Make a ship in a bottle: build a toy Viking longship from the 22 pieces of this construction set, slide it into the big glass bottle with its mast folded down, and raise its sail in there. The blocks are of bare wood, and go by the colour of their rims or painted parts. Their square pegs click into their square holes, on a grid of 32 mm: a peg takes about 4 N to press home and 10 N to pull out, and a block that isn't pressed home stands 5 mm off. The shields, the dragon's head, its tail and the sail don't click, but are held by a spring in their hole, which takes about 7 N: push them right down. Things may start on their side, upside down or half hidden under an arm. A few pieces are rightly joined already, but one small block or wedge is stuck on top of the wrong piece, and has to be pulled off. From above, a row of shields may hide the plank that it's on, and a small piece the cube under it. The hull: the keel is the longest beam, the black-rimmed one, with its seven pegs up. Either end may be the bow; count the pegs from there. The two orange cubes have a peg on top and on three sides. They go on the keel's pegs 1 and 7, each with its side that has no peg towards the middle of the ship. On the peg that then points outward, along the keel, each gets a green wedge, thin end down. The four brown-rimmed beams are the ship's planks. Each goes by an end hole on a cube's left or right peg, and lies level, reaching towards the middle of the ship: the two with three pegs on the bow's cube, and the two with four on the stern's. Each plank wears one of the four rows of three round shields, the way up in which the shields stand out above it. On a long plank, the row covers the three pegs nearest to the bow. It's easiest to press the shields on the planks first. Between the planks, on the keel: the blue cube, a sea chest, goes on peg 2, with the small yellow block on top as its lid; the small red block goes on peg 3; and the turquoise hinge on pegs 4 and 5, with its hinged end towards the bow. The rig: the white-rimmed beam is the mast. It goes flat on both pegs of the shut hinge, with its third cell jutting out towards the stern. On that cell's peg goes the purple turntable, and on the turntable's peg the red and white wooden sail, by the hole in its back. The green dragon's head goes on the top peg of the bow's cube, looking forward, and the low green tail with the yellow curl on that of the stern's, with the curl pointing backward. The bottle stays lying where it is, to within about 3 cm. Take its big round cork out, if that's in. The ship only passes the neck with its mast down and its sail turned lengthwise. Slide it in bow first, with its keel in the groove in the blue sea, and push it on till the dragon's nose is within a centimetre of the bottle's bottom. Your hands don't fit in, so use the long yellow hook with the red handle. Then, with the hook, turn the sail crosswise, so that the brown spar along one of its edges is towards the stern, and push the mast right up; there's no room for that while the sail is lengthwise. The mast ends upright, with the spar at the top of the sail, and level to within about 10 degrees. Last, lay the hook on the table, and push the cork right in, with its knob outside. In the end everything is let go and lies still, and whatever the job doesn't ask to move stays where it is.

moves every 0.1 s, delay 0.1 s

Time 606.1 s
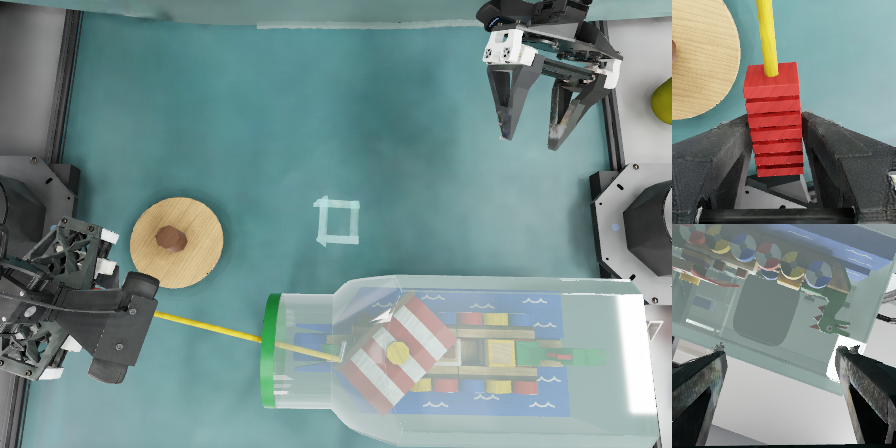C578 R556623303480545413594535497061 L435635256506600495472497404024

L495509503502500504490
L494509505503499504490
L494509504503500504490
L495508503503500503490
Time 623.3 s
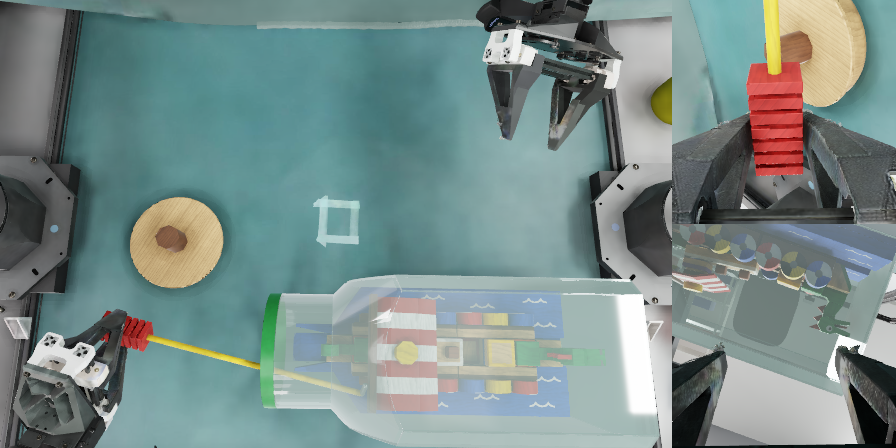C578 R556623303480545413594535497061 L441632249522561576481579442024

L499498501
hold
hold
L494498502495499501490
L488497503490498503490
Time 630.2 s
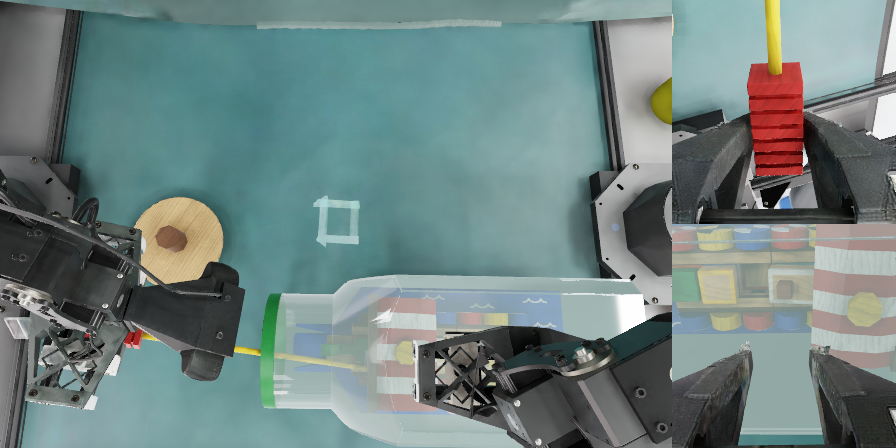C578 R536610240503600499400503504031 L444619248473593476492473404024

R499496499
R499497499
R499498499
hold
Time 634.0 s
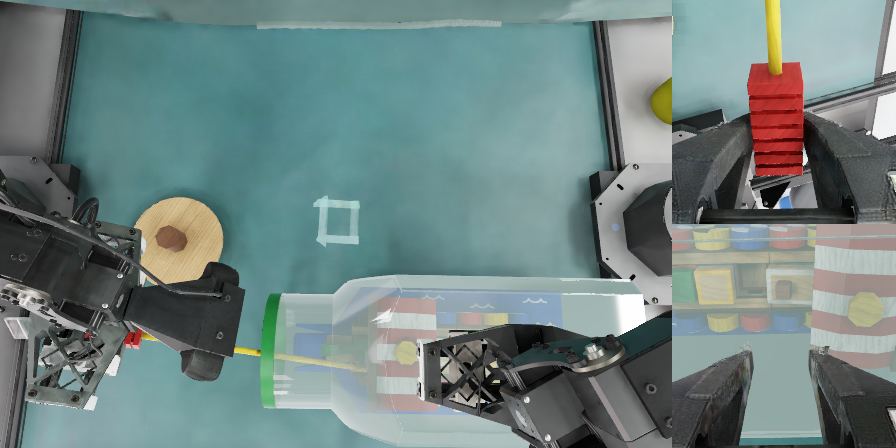C578 R536611240500600499400500503030 L444619248473593476492473404023

R503526503503500493500 L503496499501500504490
R504526502503500493500 L505496499
R503526502503500493500 L505496500
R503526503503500493500 L505496500499498500490
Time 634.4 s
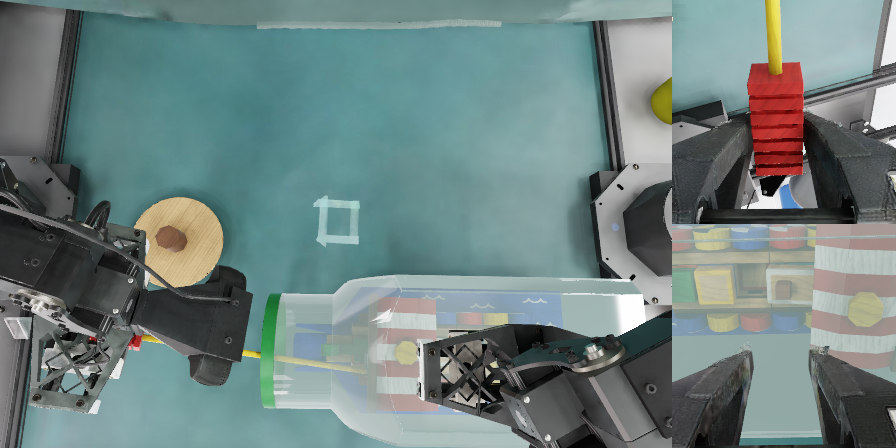C578 R536611240500600499400500503030 L445617247470592477492473404023

R503525502503500493500 L506496500
R504526502503500493500 L506496500
R504526502503500493500 L507496501
R503526502503500493500 L507496501
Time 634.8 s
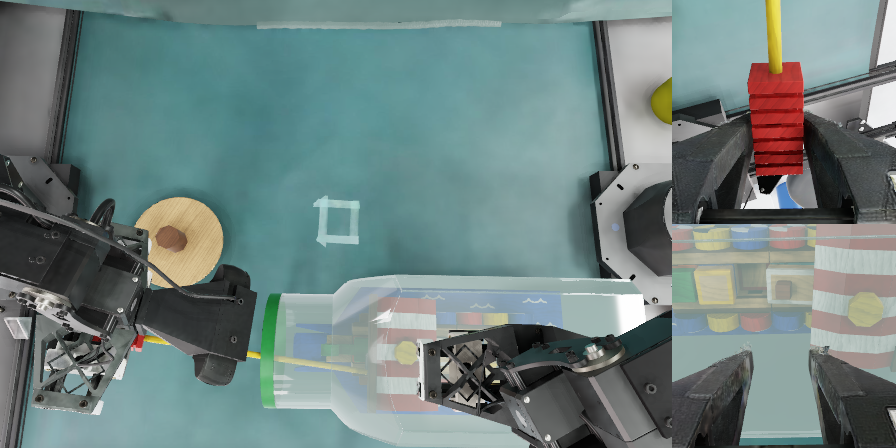C578 R536611240500600499400500503030 L445616247469592476493473404023

R503526503503500493500 L508496501499498499490
R503526502503500493500 L509495501499497498490
R504526502503500493500 L509494500499497498490
R503525502503500493500 L510494500499497498490
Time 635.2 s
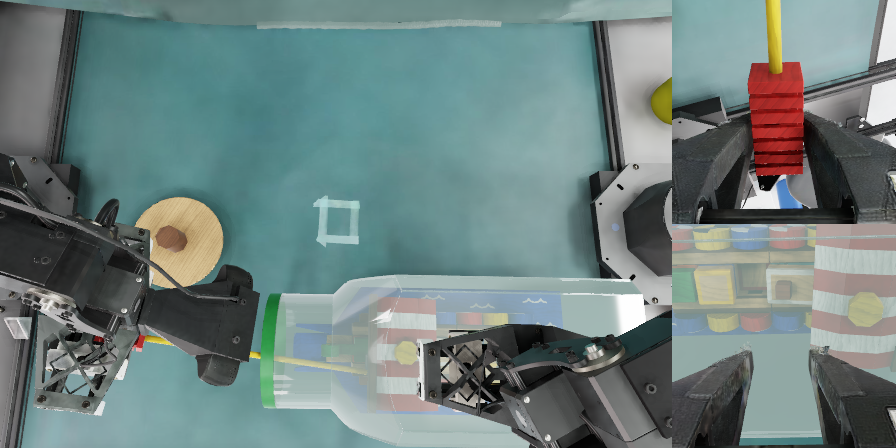C578 R536611240500600499400500503030 L445616247468592476493473404023

R503525502503500493500 L511493500499497498490
R504526502503500493500 L500500500500500500490
R504526502503500493500
R504526502503500493500
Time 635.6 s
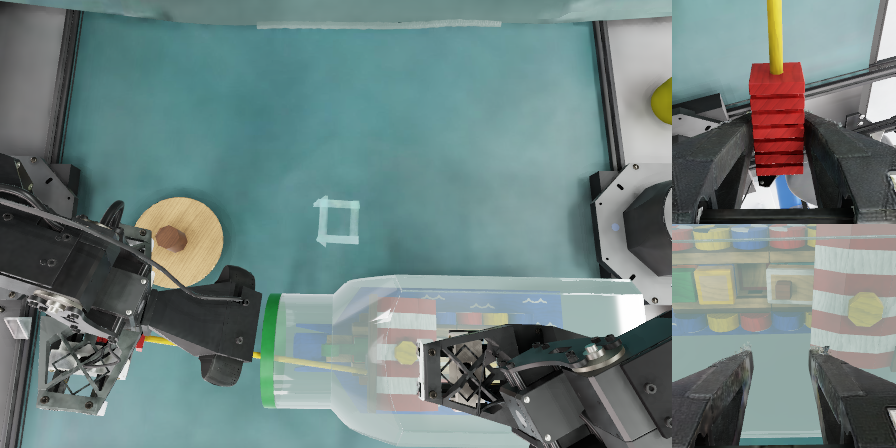C578 R536611240500600499400500503030 L446616247467591477493473404023

R503525502503500493500
R503525502503500493500 L496508501500500494490
R503526503503500493500 L491517501500501488490
R503526503503500493500 L485522500503500485490
R504527502503500493500 L480525498507499485490
R503526502503500493500 L478527497509498486490
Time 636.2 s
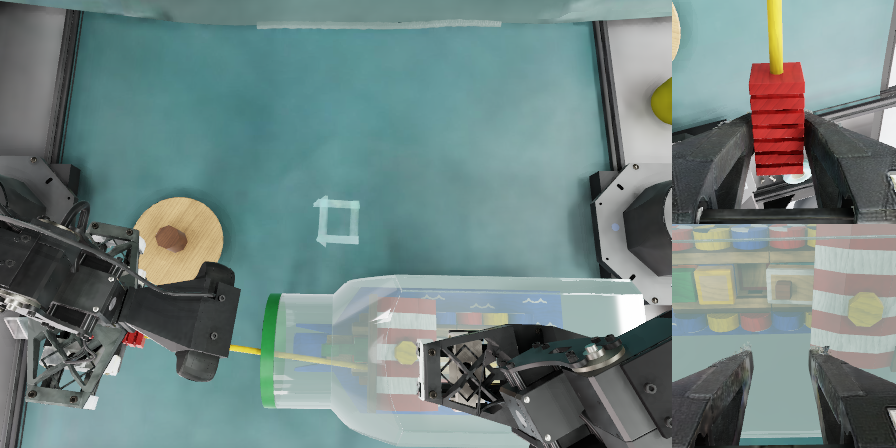C578 R536611240500600499400500503030 L443621248480596478491476403023

R503526502503500493500 L479527497510499486490
R503527503503500493500 L486526498509499486490
R503526502503500493500 L493525498509498487490
R503526502503500493500 L497526498510498488490
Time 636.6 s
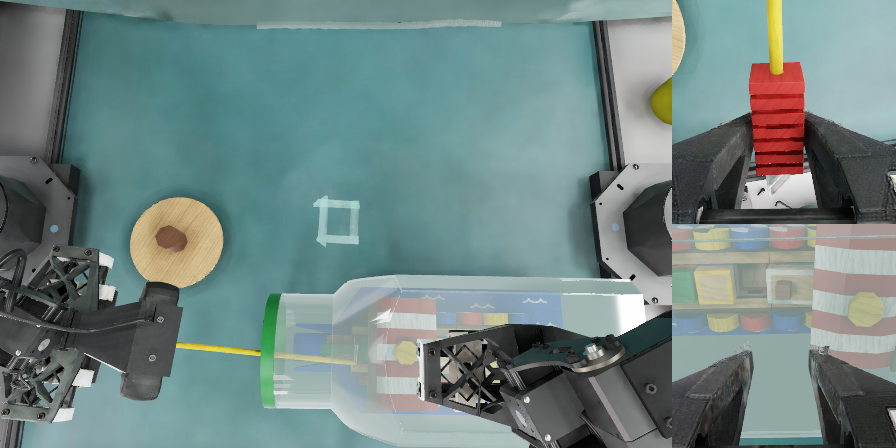C578 R536611240500600499400500503030 L438630246500599489492489401023

R503526502503500493500 L497529499511498490490
R503526502503500493500 L497529499511499489490
R503526502503500493500 L497528499511499489490
R503526502503500493500 L501525499509499489490
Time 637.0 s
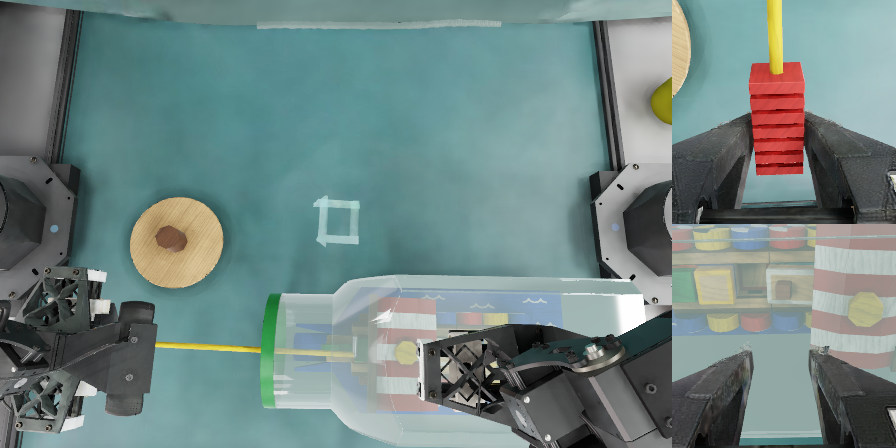C578 R536611240500600499400500503030 L437637244513599498496499400023

R503526502503500493500 L505525500508499489490
R503526502503500493500 L508524501508499489490
R504526502503500493500 L509524501508499490490
R503526503503500493500 L512513501506501494490
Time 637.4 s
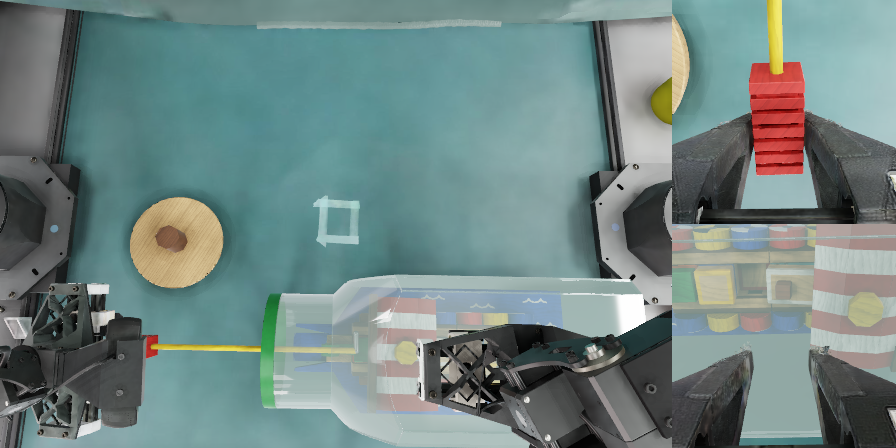C578 R536611240500600499400500503030 L440644243527596506502506400023

R503526502503500493500 L517503503504501498490
R503526502503500493500 L521496504
R504526502503500493500 L525493504502500501490
R503526503503500493500 L525491504501500503490
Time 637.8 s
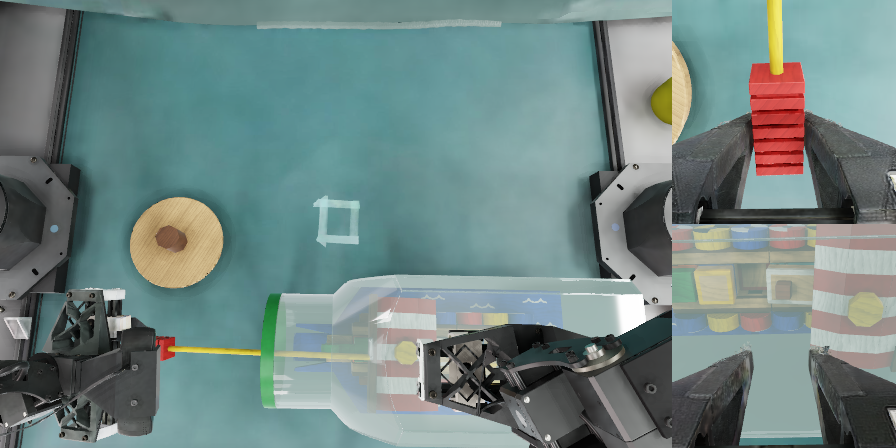C578 R536611240500600499400500503030 L445645243530595509501509400023

R503526502503500493500 L524490503501500504490
R504526502503500493500 L516493502
R503526502503500493500 L508497501
R504526502503500493500 L502499500
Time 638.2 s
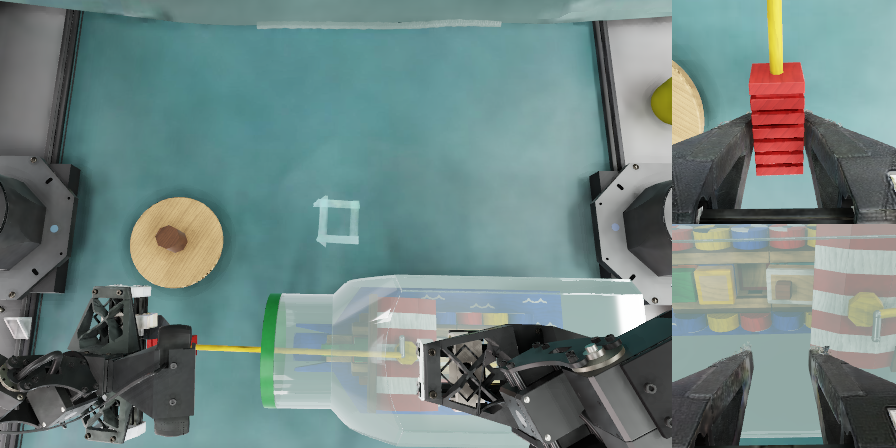C578 R536611240500600499400500503030 L452642243526596509501509400023

R503526503503500493500 L501499500501501499490
R503526502503500493500
R503526502503500493500
R503526503503500493500
R503525502503500494500
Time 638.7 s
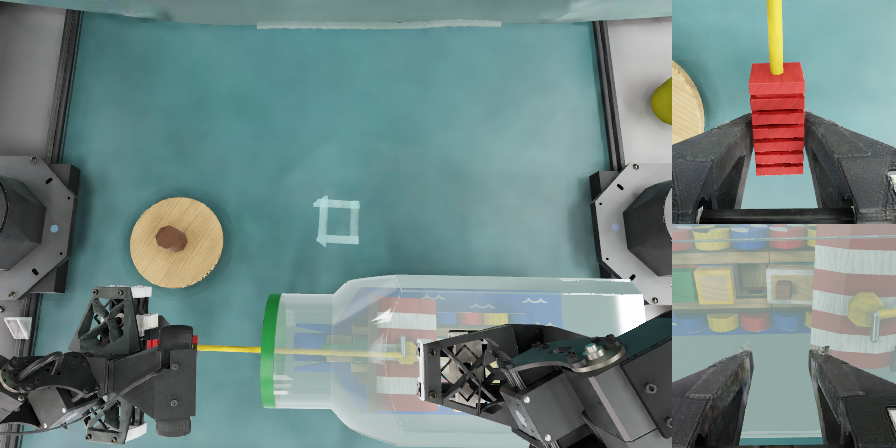C578 R536611240500600499400500503030 L452642243526596509501509400023

R503525502503500493500
R503526502503500493500
R503526502503500493500
R504527502503500493500
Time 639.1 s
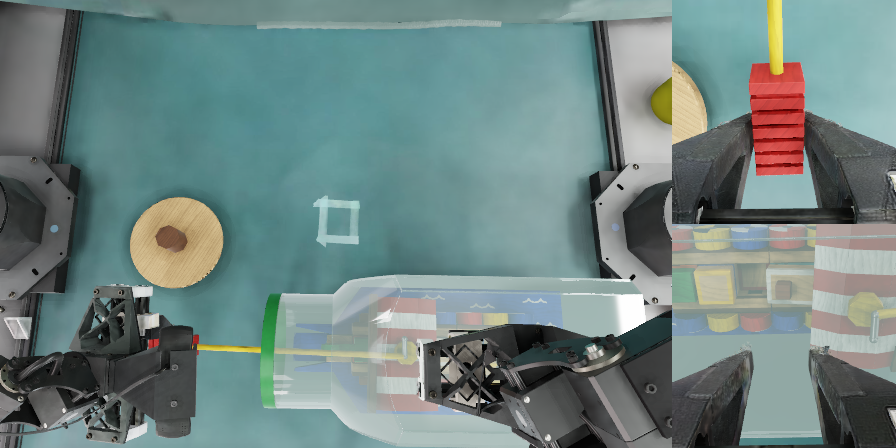C578 R536611240500600499400500503030 L452642243527596510500510401023

R504527502503500493500 L499497500500500501490
R503527502503500493500 L498494500500500503490
R503527502503500493500 L497491499499500504490
R503527502503500493500 L498490499499500504490
R504527502503500493500 L499489500499499504490
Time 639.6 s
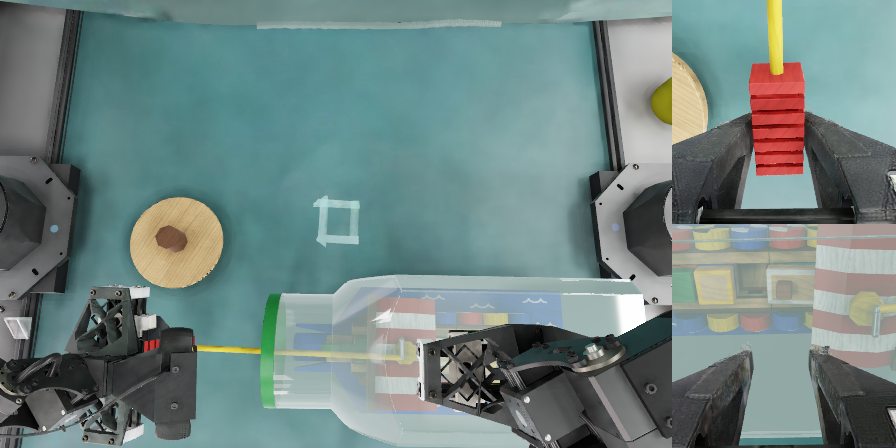C578 R536611240500600499400500503030 L451641243523597510499510401023

R504526502503500493500 L499489501499499504490
R504526502503500493500 L499489501499499504490
R503527503503500493500 L500491501
R503527503503500493500 L500491501499500503490
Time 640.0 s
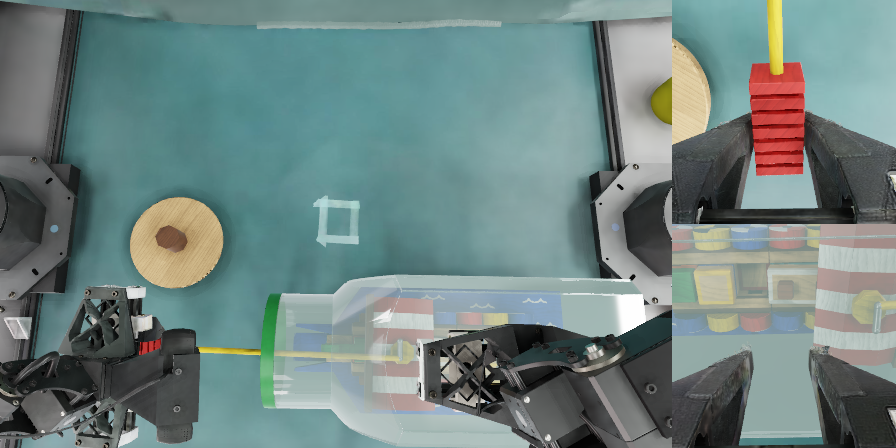C578 R536611240500600499400500503030 L450638243518598510499510401023

R503526502503500493500 L499490501499500504490
R503526502503500493500 L500488500499499504490
R503526503503500493500 L500488500499499504490
R503526503503500493500 L500488501499499504490
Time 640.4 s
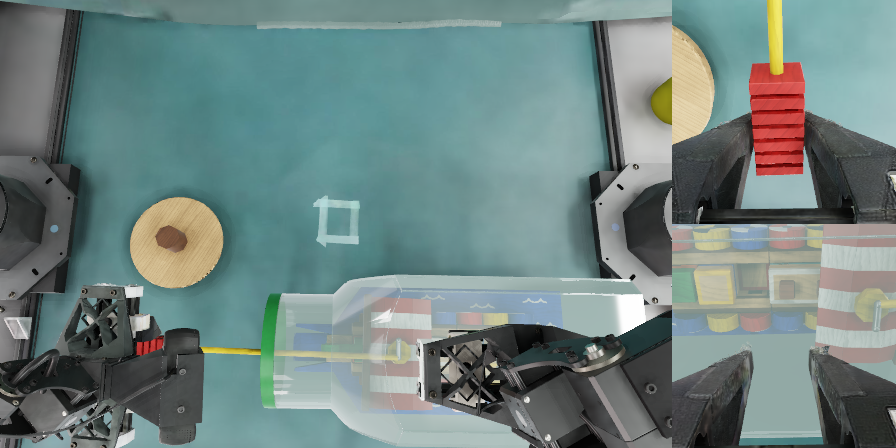C578 R536611240500600499400500503030 L449635243514599510499511401023

R503526502503500493500 L499489501499500504490
R504525502503500493500 L500492501499500503490
R503525502503500493500 L500491500499500503490
R504526502503500493500 L500490500499499504490
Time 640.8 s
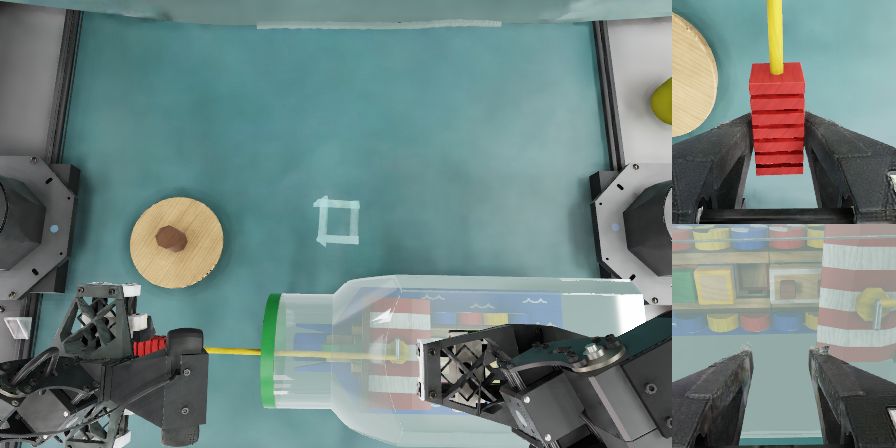C578 R536611240500600499400500503030 L449633243509599510498510401023

R504526502503500493500 L500489500500499505490
R503526502503500493500 L500490501500500505490
R503525502503500493500 L500491501500500505490
R503525502503500493500 L499492501500500505490
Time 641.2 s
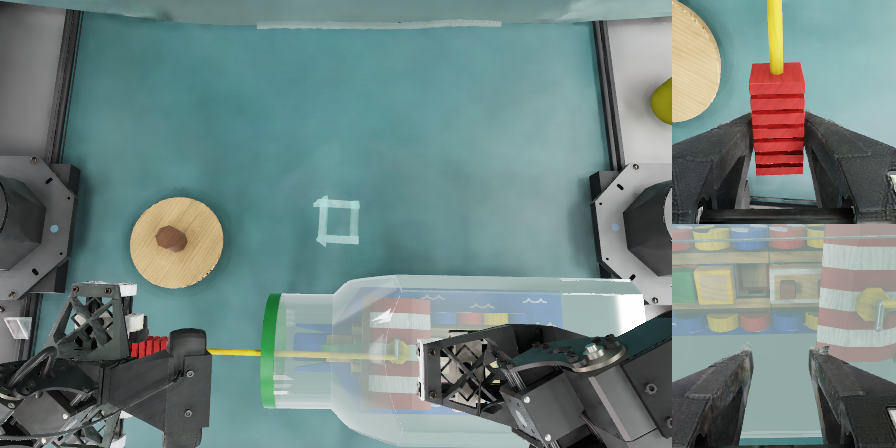C578 R536611240500600499400500503030 L448629243504599510498510401023

R503525502503500493500 L501495500500499504490
R503525502503500493500 L501497500
R503525502503500493500 L502497499
R503525502503500493500 L503496499
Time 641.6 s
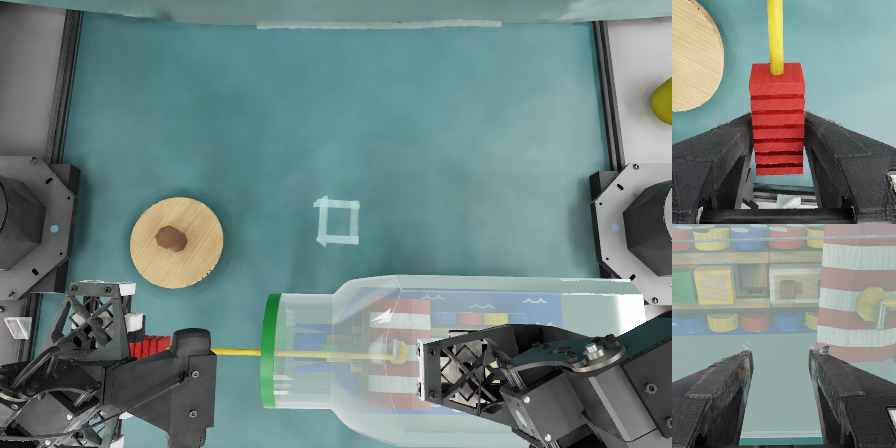C578 R536611240500600499400500503030 L448628243501599511497511401023

R503526502503500493500 L503495499498500501490
R503526502503500493500 L504494499
R503526502503500493500 L504493498
R503526502503500493500 L504492498
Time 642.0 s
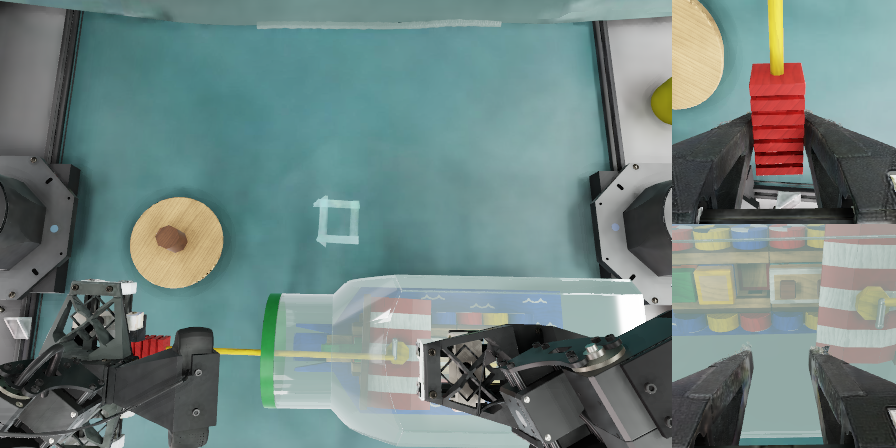C578 R536611240500600499400500503030 L448628243499599511497511401023

R503526503503500493500 L500500500500500500490
R504525502503500493500
R503525502503500493500
R503525502503500493500
R503525503503500493500 L499506499498500496490
R503525502503500493500 L498512499497500491490
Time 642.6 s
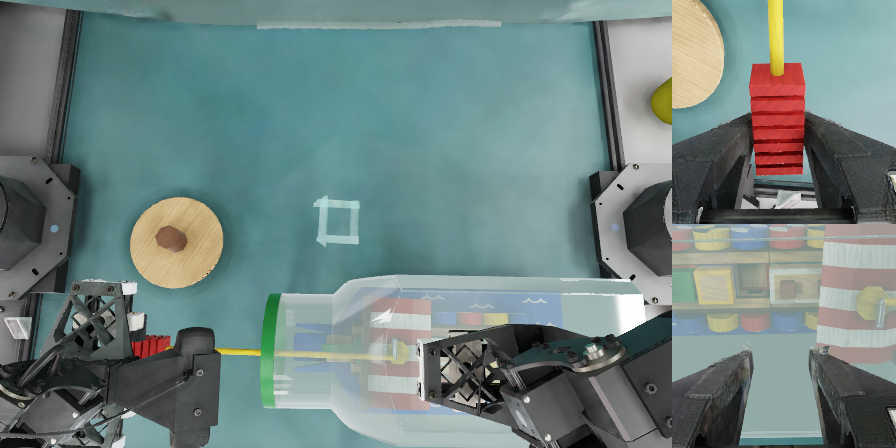C578 R536611240500600499400500503030 L448628243500599511498511401023

R504526502503500493500 L484515493494499492490
R503526502503500493500 L471514487492499496490
R503525502503500493500 L471513485492499498490
R503526503503500493500 L477515487494499498490
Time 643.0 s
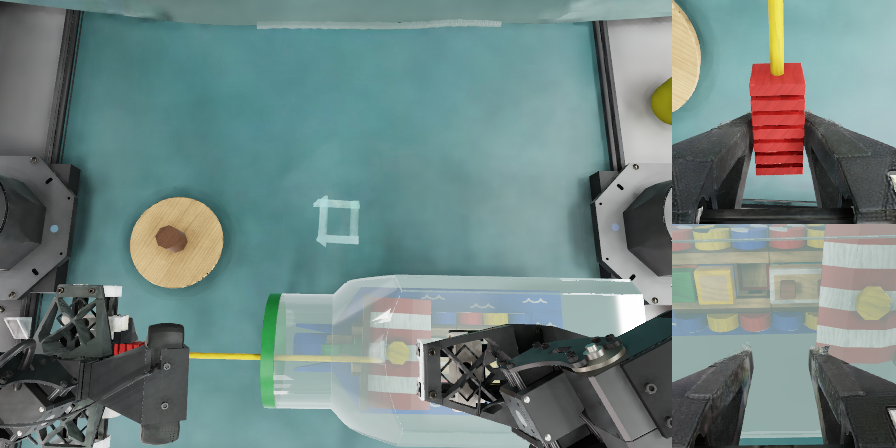C578 R536611240500600499400500503030 L443632241508600503500503400023

R503526502503500493500 L481516489495499498490
R504526502503500493500 L482516489496499499490
R503526502503500493500 L487526490498500499490
R503526502503500493500 L491537491500500498490
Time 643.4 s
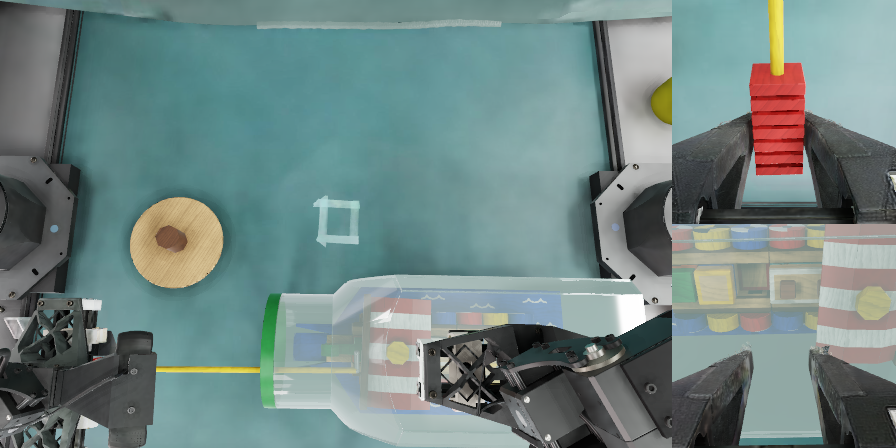C578 R536611240500600499400500503030 L438637237511599497502497400023

R503526502503500493500 L497534497
R503526502503500493500 L499527503501502501490
R503526502503500493500 L502513508500501501490
R503526503503500493500 L504505510499500501490
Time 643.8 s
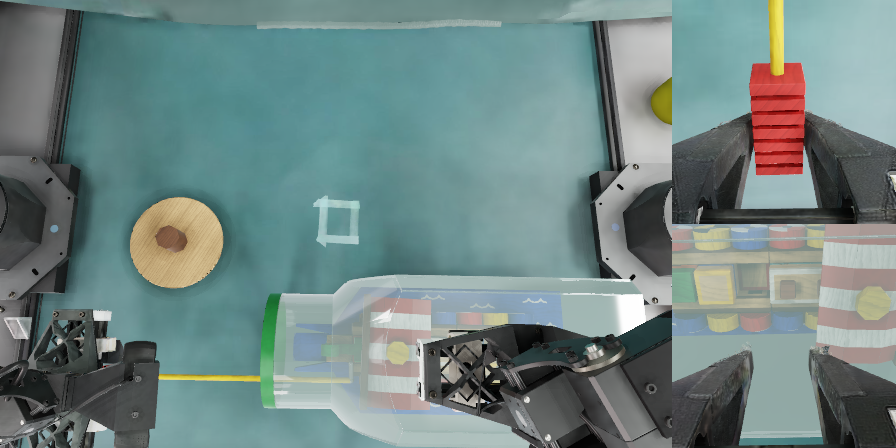C578 R536611240500600499400500503030 L437646235514599496500496400023

R503527502503500493500 L502502509
R503526503503500493500 L499502506
R504526502503500493500 L498503503
R504526502503500493500 L498503502501499501490
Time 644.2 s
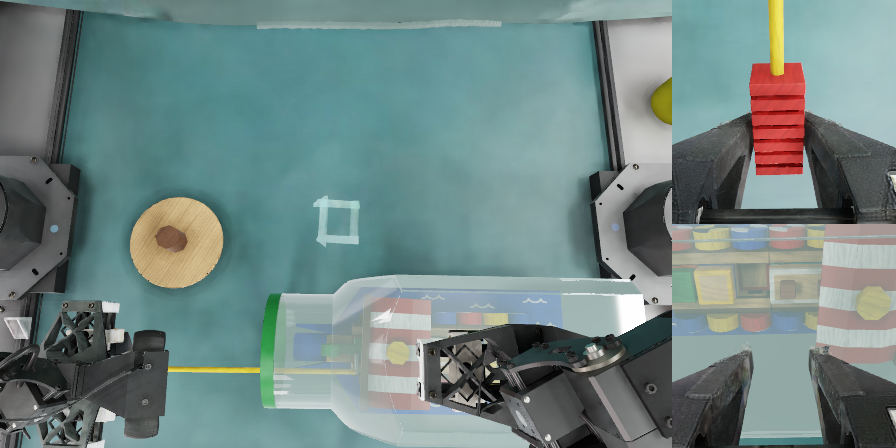C578 R536611240500600499400500503030 L438646236514599495501495400023

R503526502503500493500 L497503502
R503526502503500493500 L498503502
R503526503503500493500 L498503502
R503525502503500493500 L498503502
R503525502503500493500 L497503501
R503525502503500493500 L497503502
R503525502503500493500 L498502501
R503526502503500493500 L498502501
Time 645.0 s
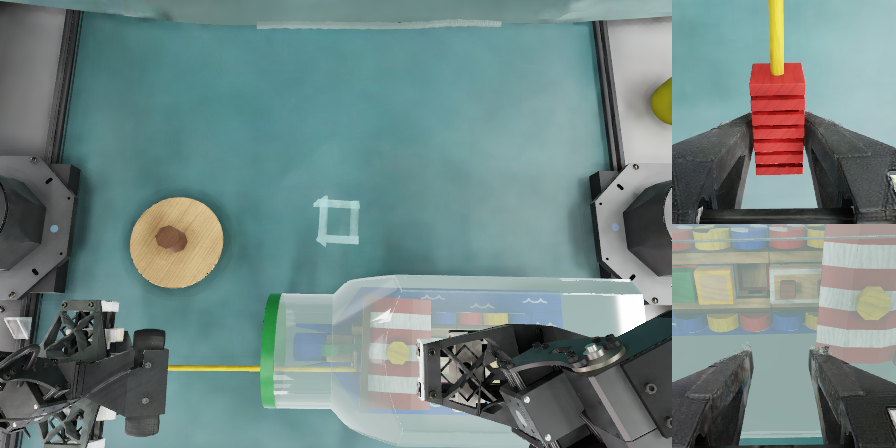C578 R536611240500600499400500503030 L438646237514599496502495400023

R503526503503500493500
R503525502503500493500
R503526503503500493500
R503527503503500493500
R503526502503500493500
R503513502503500493500
R503500503503501493500
R507487514500513486505
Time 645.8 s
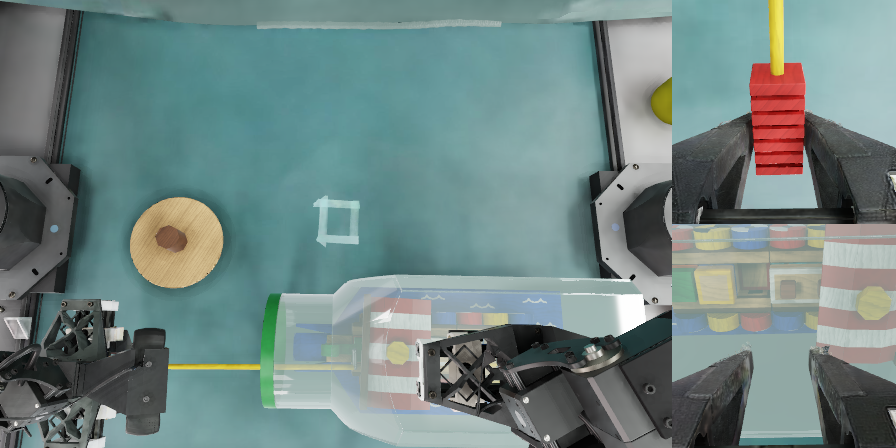C578 R537611241503600500400503503030 L438646237513599496502496400023

R510475523496526481505
R509478537493539476510
R508487546492546473507
R508496548492547472510
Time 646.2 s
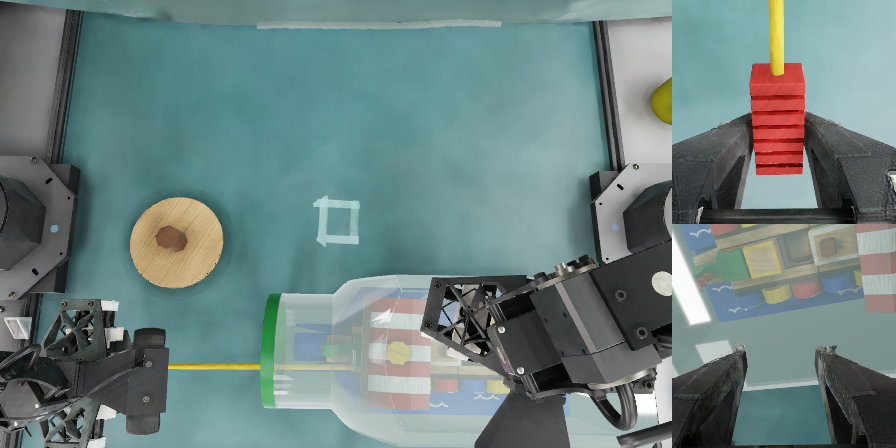C578 R540603248522597491409524534039 L438646237513599496502496400023

R507500547492545473507
R508503545491543474510
R510504544491543474507
R512505543490542474509
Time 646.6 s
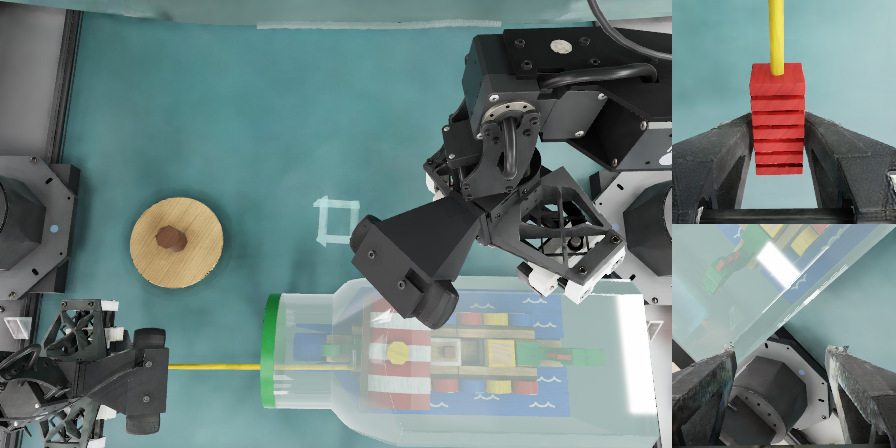C578 R542601265537586464452550572051 L438646237513599496502496400023

R512505542490541474506
R512506541488541475505
R512507540487541475500
R512512539486542475500
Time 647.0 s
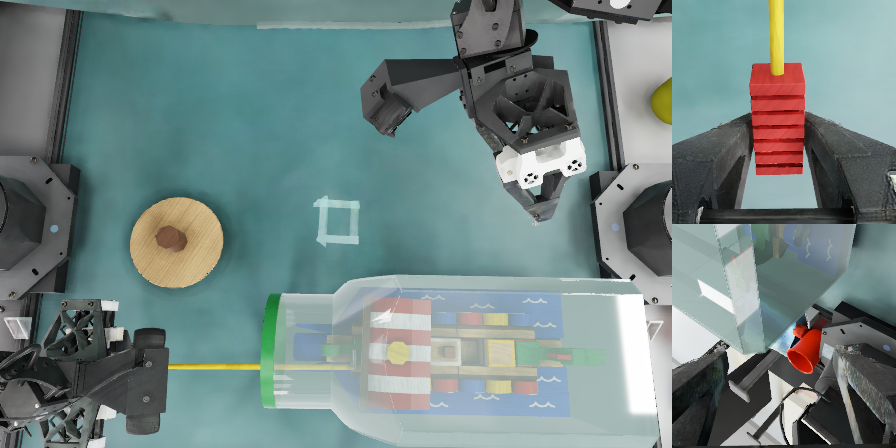C578 R545602281533570437509564576059 L438646237513599496502496400023

R512516538485543475500
R512527535485545474500
R512536534484547473500
R512545526485544474500
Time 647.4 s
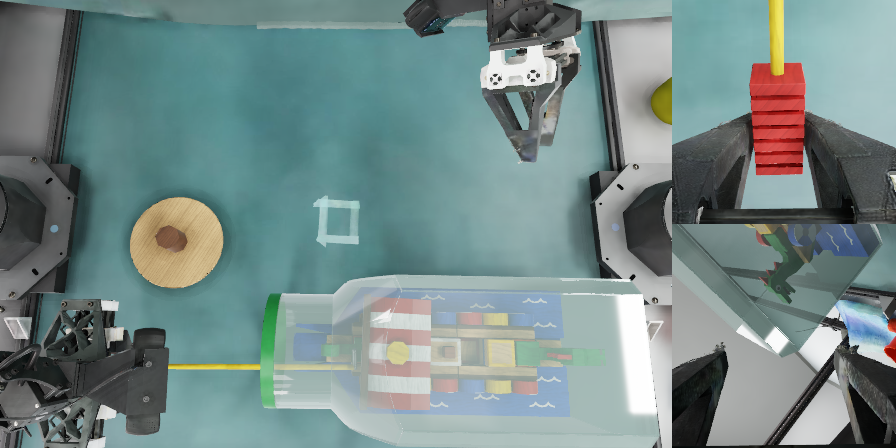C578 R550609295510553416564562546060 L438646237513599496502496400023

R513549520486541476500
R512544512489533480500
R511537507490527484500
R507523503493516490500
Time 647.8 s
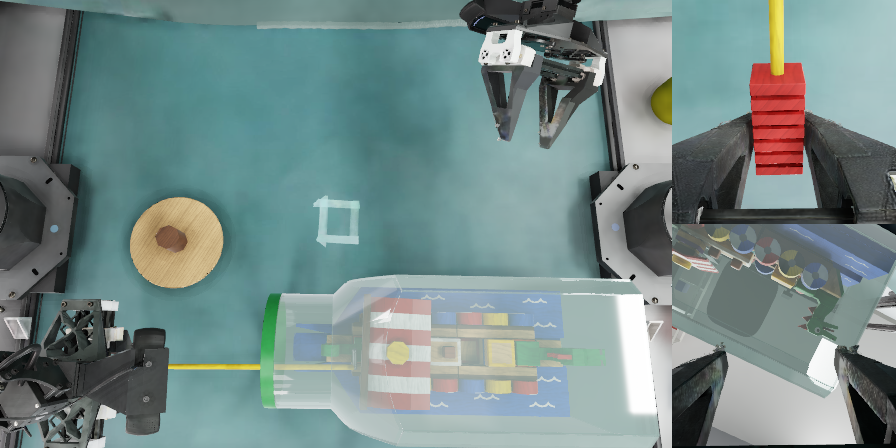C578 R555625303479543412591542499060 L438646237513599496502496400023

R504512500495508495500
R502506498496503498500
R502504498496501498500
R502503499496501498500
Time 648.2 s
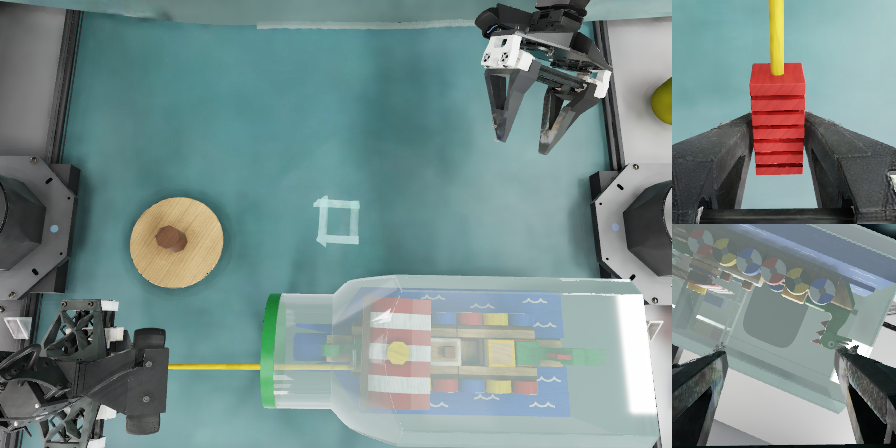C578 R555627304475543413592539493060 L438646237513599496502496400023

R502503499496501499500
R502502499497501499500
hold
hold
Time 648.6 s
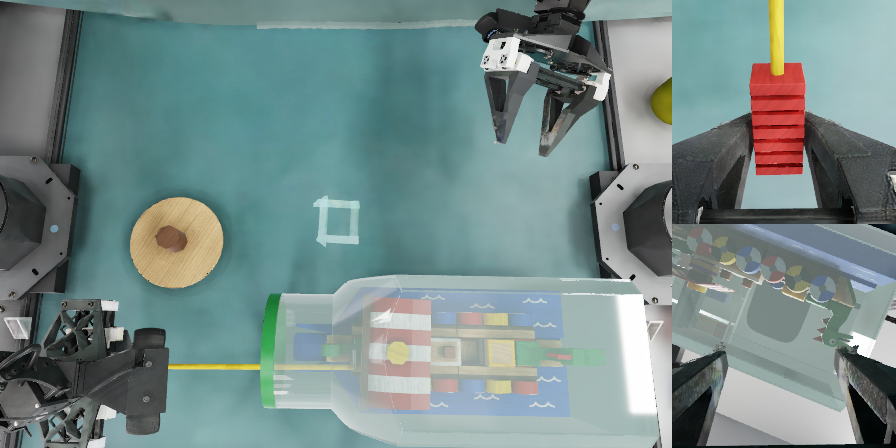C578 R556628303475541412592538491060 L438646237513599496502496400023

hold
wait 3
L508499499
L515498499499501499490
L521497499
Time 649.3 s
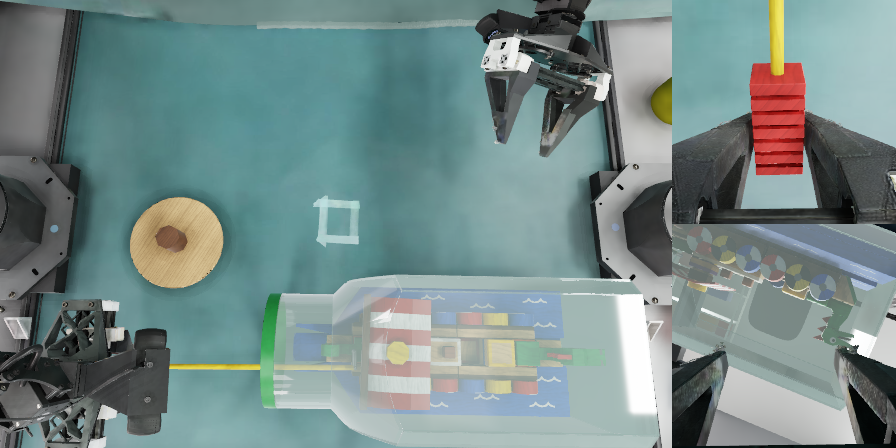C578 R556628303475540412592538491060 L439647237512599496501496400023

L522498500499500497490
L520498500
L517497499
L514488499498500498490
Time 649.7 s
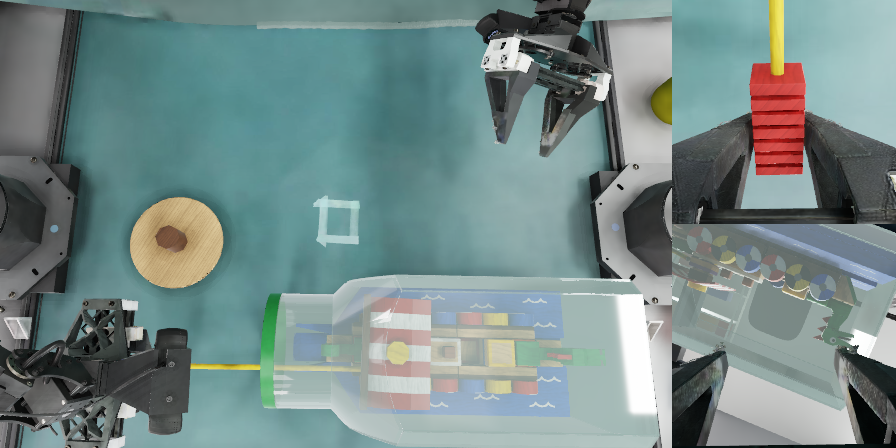C578 R556628303475540412592538491060 L443647237514599496501496400023

L511481499497499498490
L510479498498499498490
L511478498498499497490
L513479499498500497490
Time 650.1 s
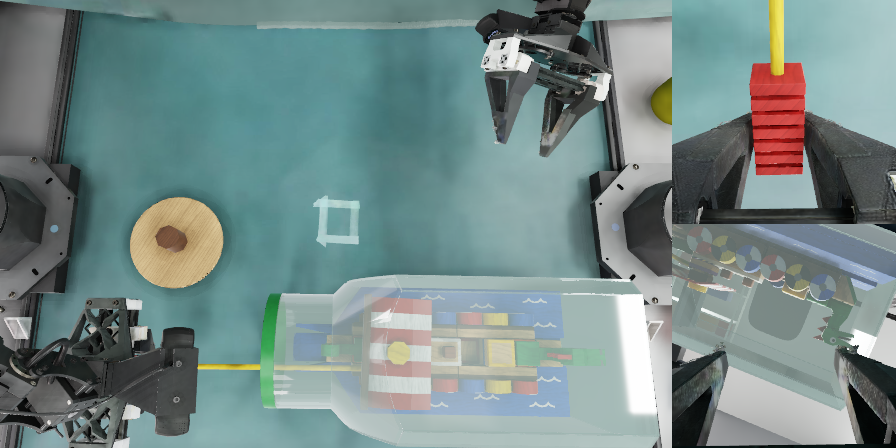C578 R556628303475540412592538491060 L445644237513599496501496400023

L514479499498500497490
L515479500498500497490
L516480499498500497490
L516484500
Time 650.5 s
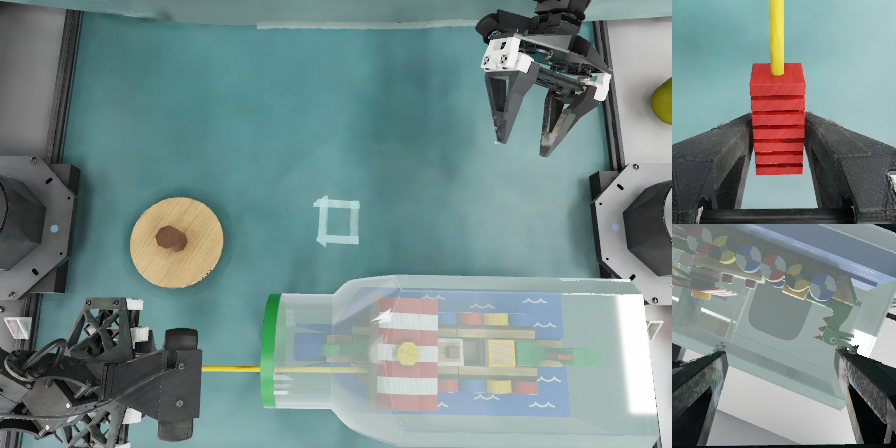C578 R556628303475540412592538491060 L448640237513599496501496400023

L515488500500500499490
L516489500
L516488500
L516488501
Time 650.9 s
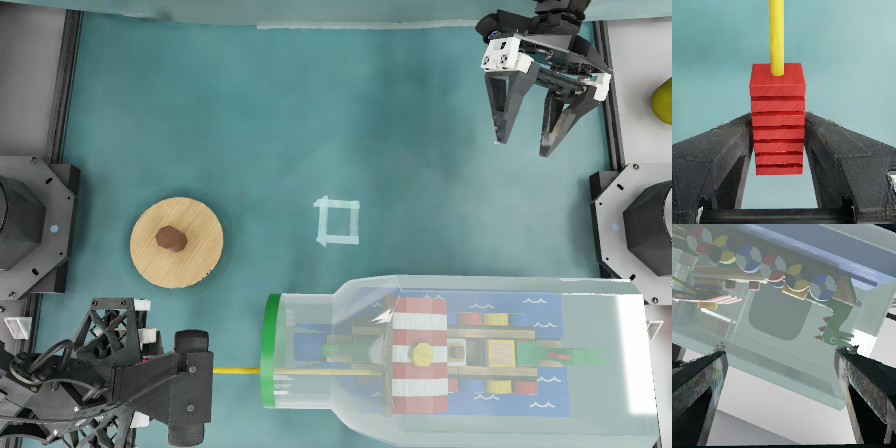C578 R556628303475540412592538491060 L451637237513599496501496400023

L517487500
L513490500
L510493500
L499492500498499498490
